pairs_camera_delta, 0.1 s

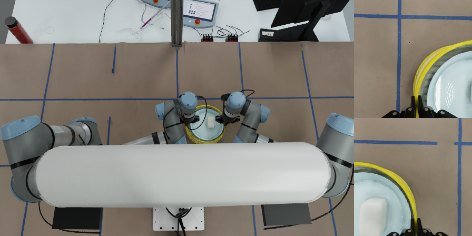R 265 29 1628, -1 36 93, 100 0 1, 8. L 53 29 1627, -1 36 93, 100 -1 1, 8. Camera 1636, 0 -36 -93

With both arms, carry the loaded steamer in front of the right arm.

R: position x=+24 y=+2 z=+0 rotation rx=-0.2 ry=+0.0 rz=+0.0 grip=-8 | L: position x=+24 y=+2 z=+0 grip=-8
